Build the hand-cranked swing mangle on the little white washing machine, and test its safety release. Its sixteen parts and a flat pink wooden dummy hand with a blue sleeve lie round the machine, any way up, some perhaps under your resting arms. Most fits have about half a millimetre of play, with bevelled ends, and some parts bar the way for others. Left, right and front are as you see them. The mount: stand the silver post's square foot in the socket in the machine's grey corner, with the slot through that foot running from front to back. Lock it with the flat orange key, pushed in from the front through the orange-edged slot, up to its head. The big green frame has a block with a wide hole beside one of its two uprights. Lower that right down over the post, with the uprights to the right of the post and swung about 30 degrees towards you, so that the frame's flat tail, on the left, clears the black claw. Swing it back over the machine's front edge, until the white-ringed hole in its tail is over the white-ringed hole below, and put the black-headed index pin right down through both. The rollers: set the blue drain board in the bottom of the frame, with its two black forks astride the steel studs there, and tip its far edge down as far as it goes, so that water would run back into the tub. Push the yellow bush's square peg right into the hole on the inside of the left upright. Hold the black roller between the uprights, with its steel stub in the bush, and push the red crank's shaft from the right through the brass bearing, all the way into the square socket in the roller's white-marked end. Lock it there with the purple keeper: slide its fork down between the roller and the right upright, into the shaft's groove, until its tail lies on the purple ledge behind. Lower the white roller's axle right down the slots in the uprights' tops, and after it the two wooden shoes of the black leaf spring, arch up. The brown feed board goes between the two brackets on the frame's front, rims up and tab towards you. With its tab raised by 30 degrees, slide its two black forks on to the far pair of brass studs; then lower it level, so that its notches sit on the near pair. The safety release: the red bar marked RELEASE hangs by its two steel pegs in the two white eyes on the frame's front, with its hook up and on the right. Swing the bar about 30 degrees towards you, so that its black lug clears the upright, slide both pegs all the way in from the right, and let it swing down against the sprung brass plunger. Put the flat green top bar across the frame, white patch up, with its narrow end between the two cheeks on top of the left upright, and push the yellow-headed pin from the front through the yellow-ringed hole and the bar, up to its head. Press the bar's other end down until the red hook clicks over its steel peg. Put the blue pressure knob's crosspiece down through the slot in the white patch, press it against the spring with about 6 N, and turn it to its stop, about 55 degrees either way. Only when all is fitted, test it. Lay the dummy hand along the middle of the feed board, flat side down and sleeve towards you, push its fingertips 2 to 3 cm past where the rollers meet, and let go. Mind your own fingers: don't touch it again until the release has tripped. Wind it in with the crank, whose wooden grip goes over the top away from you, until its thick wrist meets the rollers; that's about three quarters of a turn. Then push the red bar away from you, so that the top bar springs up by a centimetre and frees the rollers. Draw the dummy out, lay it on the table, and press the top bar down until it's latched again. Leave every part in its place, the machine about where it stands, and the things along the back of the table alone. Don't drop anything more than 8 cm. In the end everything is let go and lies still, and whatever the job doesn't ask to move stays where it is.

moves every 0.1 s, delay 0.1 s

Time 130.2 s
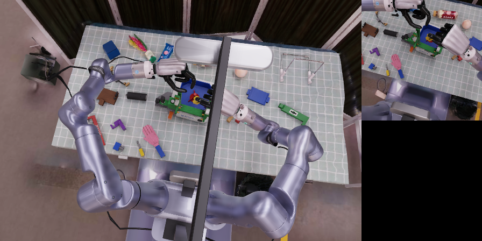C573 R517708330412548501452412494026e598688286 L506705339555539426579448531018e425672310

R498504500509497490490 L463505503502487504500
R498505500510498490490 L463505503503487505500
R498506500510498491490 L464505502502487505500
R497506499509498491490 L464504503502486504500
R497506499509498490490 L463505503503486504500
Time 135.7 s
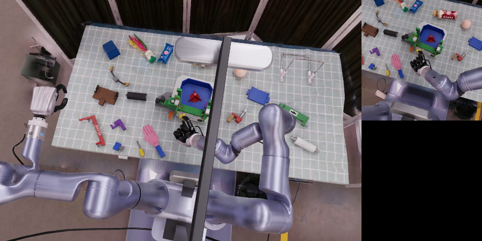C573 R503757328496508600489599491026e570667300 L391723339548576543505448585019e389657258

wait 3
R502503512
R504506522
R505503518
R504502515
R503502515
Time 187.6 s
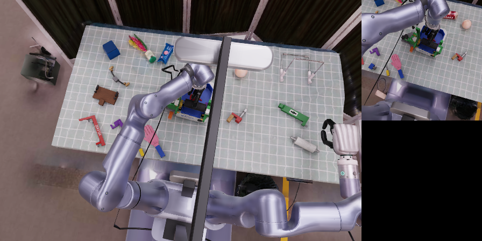C573 R633726309449572548502445584004e622661238 L516755343504568427519571567035e478665309

L501508498
L500500500
L500500500
L502500500
L501502498
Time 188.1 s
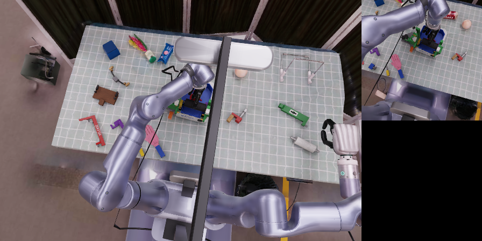C573 R633726309449572548502445584004e622661238 L516756343504568427519571567035e479666308

hold
L501498498
L501496496
L501493497
L501492498
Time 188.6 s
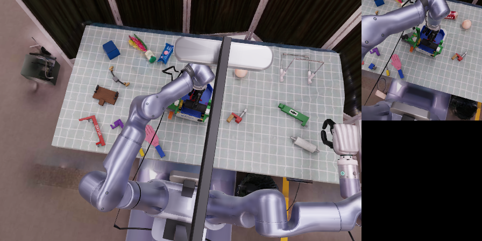C573 R633726309449572548502445584004e622661238 L516755343504568427519572567035e478666309

L501495498
L501498498
L501499499
hold
hold
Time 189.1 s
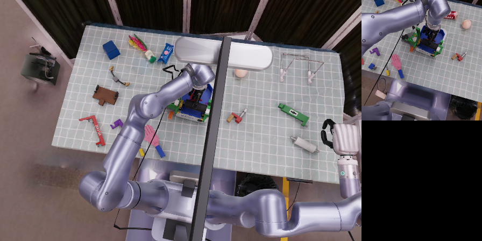C573 R633726309449572548502445584004e622661238 L516754342504568427519572567035e478664309

L502503499
L502505499
L502507498
L501507499
L501508499
L501509499
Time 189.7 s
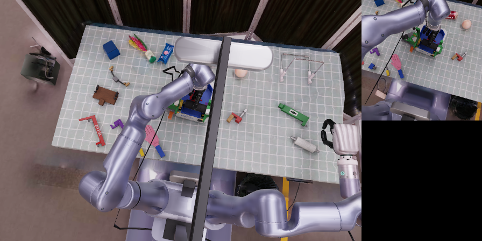C573 R633726309449572548502445584004e622661238 L517756342504568427519572567035e479666308

L501506499
L501506499
L501507499
L501507499
L501504499
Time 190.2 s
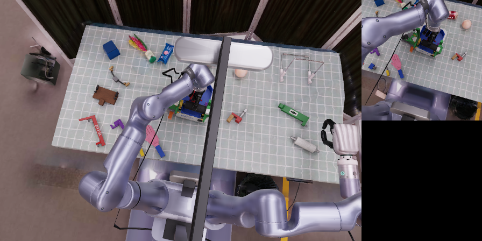C573 R633726309449572548502445584004e622661238 L517759342504568427519571567035e479668308

L501502499
hold
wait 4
L498500500
L496500500
L495499502
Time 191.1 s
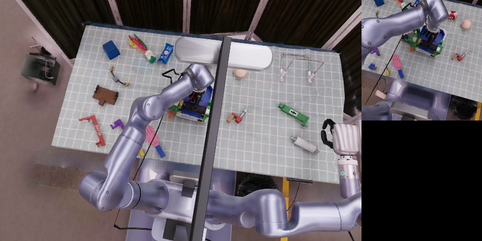C573 R633726309449572548502445584004e622661238 L516760342503567426520572567035e479668309

L494498504
L493498504
L492498504
L492499504
L500500500500500500490
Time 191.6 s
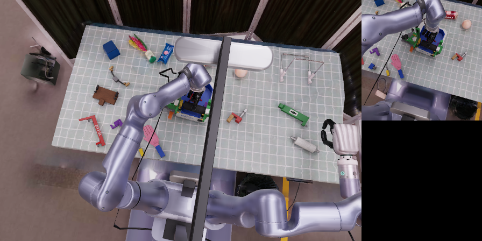C573 R633726309449572548502445584004e622661238 L516760342504567426521572566035e476667310

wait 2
L498499501
L498499501
L499499501
L500499500
L500500500
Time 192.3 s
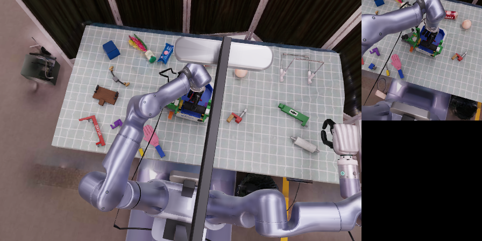C573 R633726309449572548502445584004e622661238 L516760342505567426521572567035e476667310

hold
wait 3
L498498501
L496498503501499501490
L495498504
L495499504
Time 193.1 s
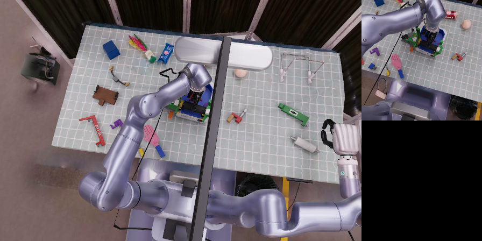C573 R633726309449572548502445584004e622661238 L515760342504567426520572567035e476667310

L494499503
L493499503
L493499504
L495499503
L496500503
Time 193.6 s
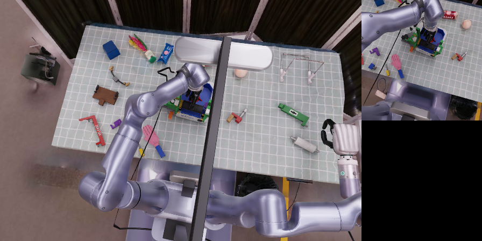C573 R633726309449572548502445584004e622661238 L513759343504568426520572567035e475666310

L496500503
L497500502
L500500500
hold
hold
hold
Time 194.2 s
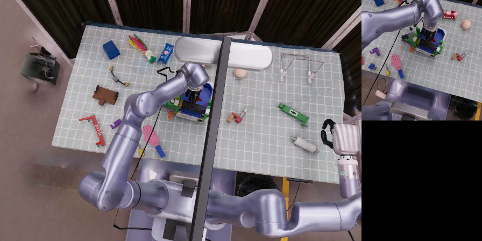C573 R633726309449572548502445584004e622661238 L513759343505568427520571567035e475666310

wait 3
R497503501500500508540
R494505503500499516540
R494506504501498518540
R493506505501498518538
R492505505500499519525
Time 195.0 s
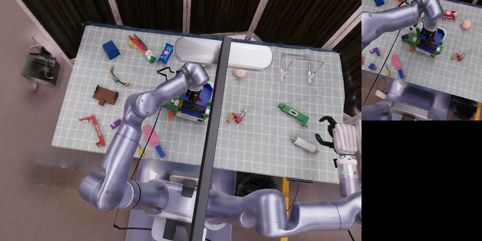C573 R631728310434558547513447584054e623665238 L513759343505568427520571567035e475666310

R492504505500499519510
R493503505500499518500
R492503504500498518500
R492502504500498519500
R492502505500499518500
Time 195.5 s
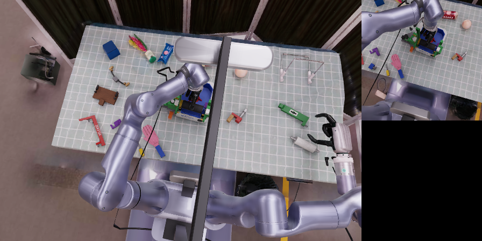C573 R626729312416531545529454584068e623671240 L513759343505568427520571567035e475666310

R492502505500499518500
R493501505500499519500
R493501505500499519500
R493500505500498519500
R494499504499498518500
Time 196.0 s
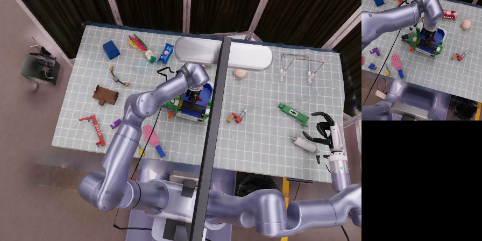C573 R622729314410499543541468585068e623676241 L513759343505568427520571567035e475666310

R494500504499499518500
R494499505499499519500
R495500505500499519500
R495499505500499518500
R495500504499498519500
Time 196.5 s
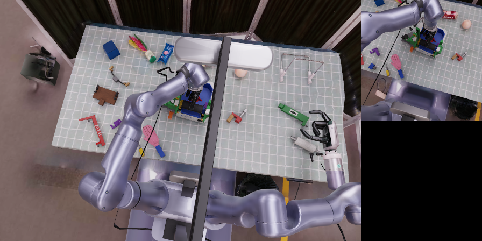C573 R620728316415468542548485586068e623681242 L513759343505568427520571567035e475666310

R496499505499498519500
R496500505499499518500
R496500505499499518500
R497500505499499519500
R497501505499499519500
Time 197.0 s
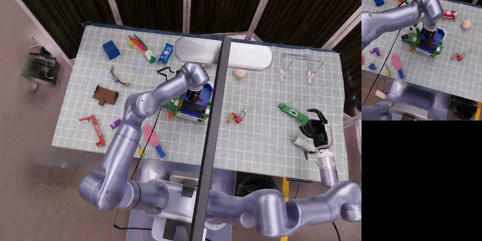C573 R618727319433438541548506587068e622686244 L513759343505568427520571567035e475666310

R497501505499499519500
R497501505498499518500
R498502505498498518500
R498502505499498519500
R497504505498499519500
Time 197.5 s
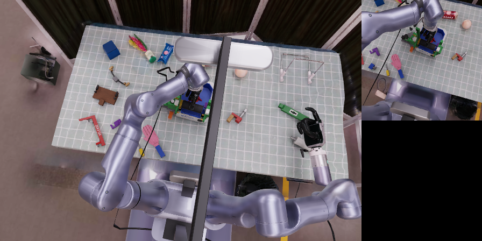C573 R618727321455421542542523588068e621690245 L513759343505568427520571567035e475666310

R497504506498499519500
R498504506498499519500
R498505506498499518500
R498505506498499519500
R497506506498499519500
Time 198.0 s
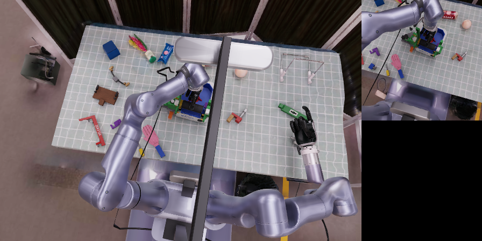C573 R618729323485412545530539587068e619693246 L513759343505568427520571567035e475666310

R496507506498499519500
R496508506498499519500
R496508506498499519500
R496509505497499519500
R495510506497499519500
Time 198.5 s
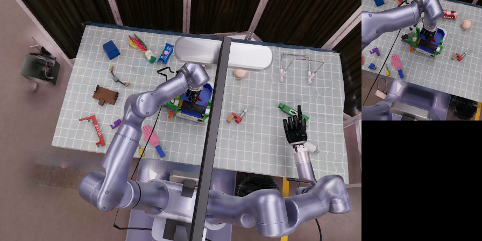C573 R617732326516414549512551585068e618697248 L513759343505568427520571567035e475666310

R495511506497499519500
R494512506497499519500
R493512506497499519500
R492513506497499519500
R492514505497500518500
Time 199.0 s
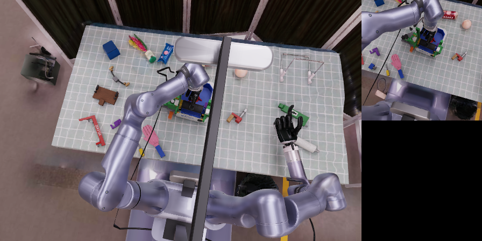C573 R615738329544428554492556582068e616700250 L513759343505568427520571567035e475666310

R491514505497500518500
R490515506497499519500
R490515506497499519500
R488516505497499519500
R487516505496500519500
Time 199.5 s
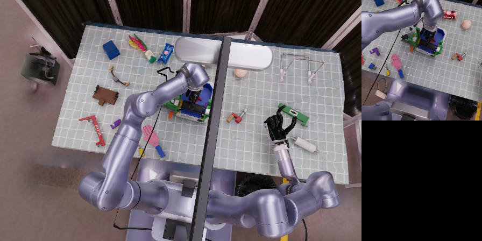C573 R611746331565450558472555579068e614703251 L513759343505568427520571567035e475666310

R485517505496500519500
R486517505496499519500
R484518504496499519500
R483518504496499519500
R481519504496500519500
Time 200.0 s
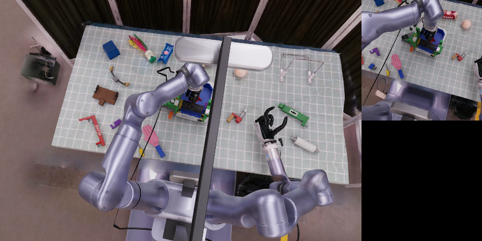C573 R604755333577480561453547575068e611707253 L513759343505568427520571567035e475666310

R480518504496500518500
R479517503496499518500
R482514502496499515500
R485511502497500511500
R488509502498500509500
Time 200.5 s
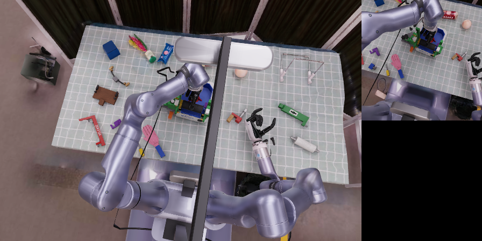C573 R595763334578509562440536571068e608710254 L513759343505568427520571567035e475666310

R490508501498500508500
R492506501498500506500
R493504501499500505500
R494504501499500504500
R494504501499500504500
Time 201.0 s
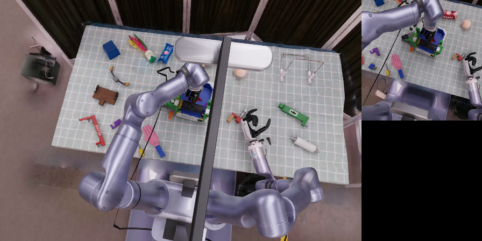C573 R591767335577520561436531570068e607712255 L513759343505568427520571567035e475666310

R494504501499500505500
R494504501499500504500
R497502500
hold
hold
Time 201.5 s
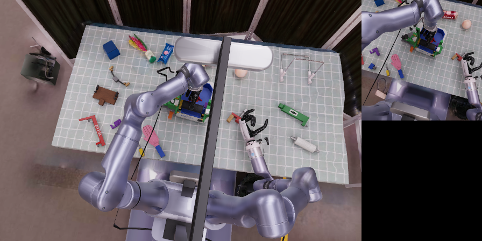C573 R589768335575525561434528570068e605713255 L513759343505568427520571567035e475666310

hold
R488507501498500508500
R477515501495499516500
R469518501495499519500
R470517500495500519500
R469516500495500517500
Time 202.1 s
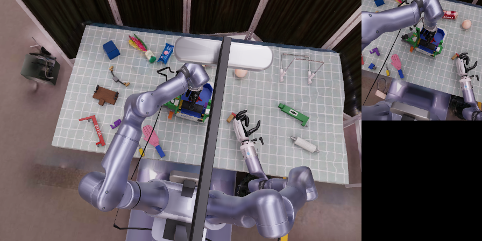C573 R581774335567545559429517568068e603715256 L513759343505568427520571567035e475666310

R473513500495499514500
R477510500496499512500
R483507500497500509500
R485506500498500507500
R487505500499500506500
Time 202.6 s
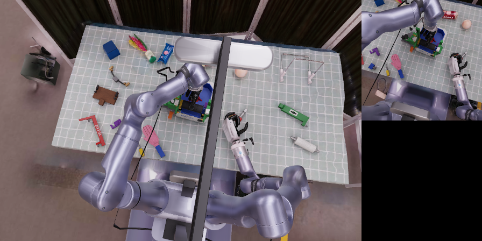C573 R569780335555563555426506567068e600718257 L513759343505568427520571567035e475666310

R489504500499500504500
R491502500499500503500
R493502500499500503500
R493503500499500504500
R493503500499500504500
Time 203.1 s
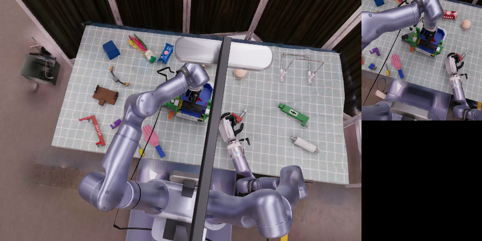C573 R565782334550568554426502567068e598719257 L513759343505568427520571567035e475666310

R493502501499500503500
R496501501
R498501500
hold
hold
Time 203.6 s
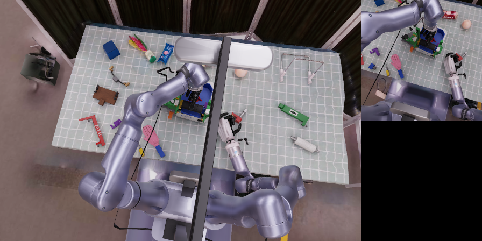C573 R563783335548570553426500567069e597720258 L513759343505568427520571567035e475666310

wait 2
R504505505
R507510508500499500500
R506508507
R504507506
R503507505
R503506504
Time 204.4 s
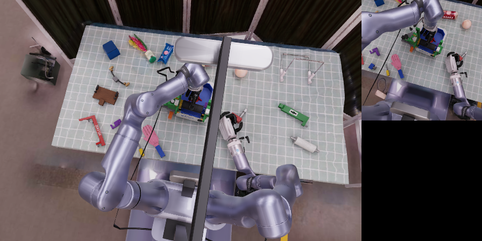C573 R566787338547570553426500567069e595721259 L513759343505568427520571567035e475666310

R502505504
R501503503
R501502502
R501504503
R502505504
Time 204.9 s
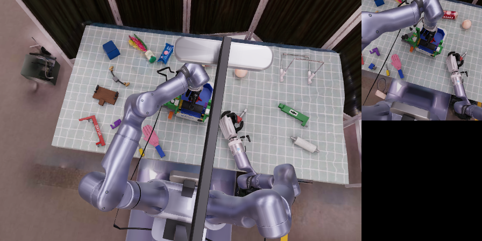C573 R567789339548570553426500567069e593722259 L513759343505568427520571567035e475666310

R501503502
hold
R499500500500499500461
R499500500500500500461
R500499500500500499484
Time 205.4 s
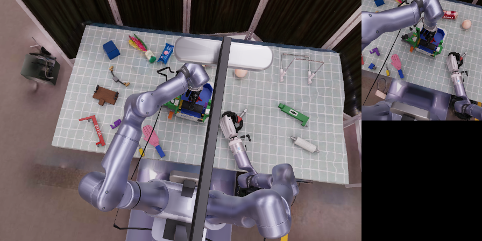C573 R568790340547570553425500566056e592723259 L513759343505568427520571567035e475666310

R500499500500500500483
R500499501500500500483
hold
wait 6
R500485500
R500470500
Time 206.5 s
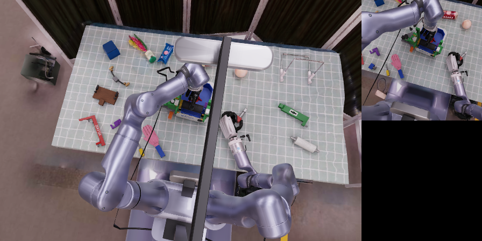C573 R567789340548570553425501566056e594721260 L513759343505568427520571567035e475666310

R505468498498501507490
R511473496495501512490
R513482494493502515490
R513489494493502517490
R509493493493502517490
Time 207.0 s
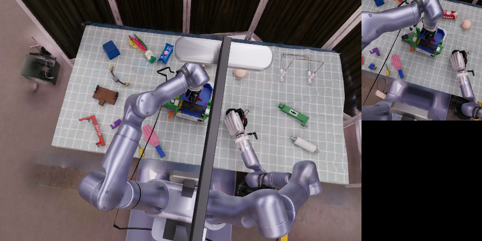C573 R570776338534581547427492568056e606709260 L513759343505568427520571567035e475666310

R508494493493502516490
R505495493493502517490
R505494493493502517490
R503494493493502517490
R503494493493502516490
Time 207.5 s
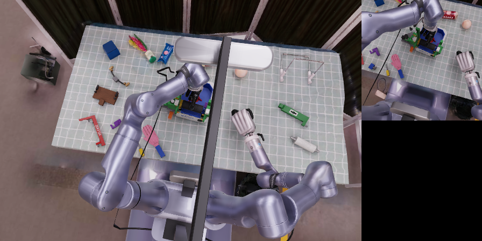C573 R572774335506594534435478573056e613700259 L513759343505568427520571567035e475666310

R502495493493502516490
R502495493493503516490
R501494492493503516490
R499494492493503517490
R499494493492503517490
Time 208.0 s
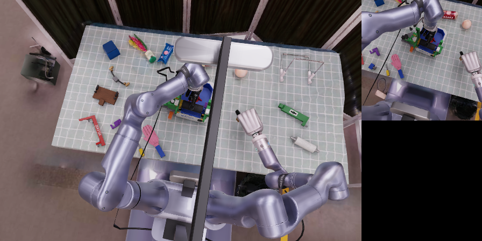C573 R572771331477595521447469579056e616693257 L513759343505568427520571567035e475666310

R499494493492503516490
R498493494493503516490
R497493494493503517490
R497494494493503516490
R497494494492503516490
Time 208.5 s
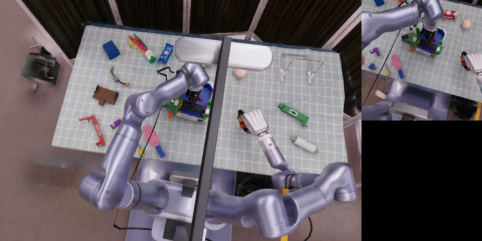C573 R570767328448585511463466587056e618687256 L513759343505568427520571567035e475666310

R496494494492503516490
R496494495493503516490
R495494495493504517490
R496494495492504516490
R496494495492504516490
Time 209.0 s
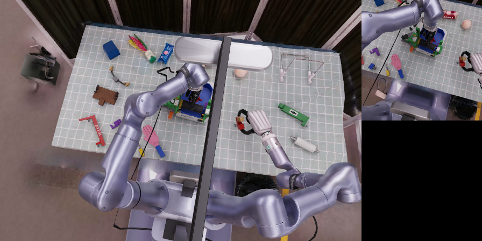C573 R567764325424565504479470593056e619684256 L513759343505568427520571567035e475666310

R496494496492504516490
R495495497492504516490
R496495498492504516490
R496495498493504516490
R496496498493504515490
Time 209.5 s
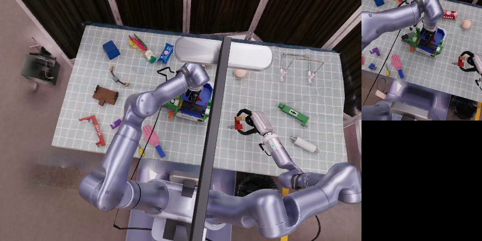C573 R564760324407536503496481598056e620683256 L513759343505568427520571567035e475666310

R495496499492505516490
R495497499492505517490
R496497500492505517490
R496498500492505516490
R496499501492505516490
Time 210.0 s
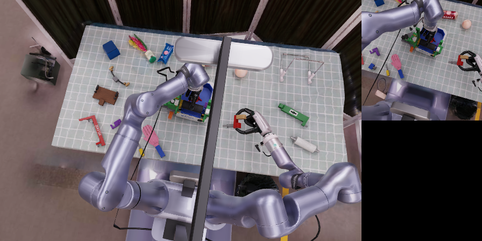C573 R562757324401509509508495600056e619684256 L513759343505568427520571567035e475666310

R496499502492505516490
R496500502492505516490
R496500503492506516490
R497502503492506516490
R497502503492506517490
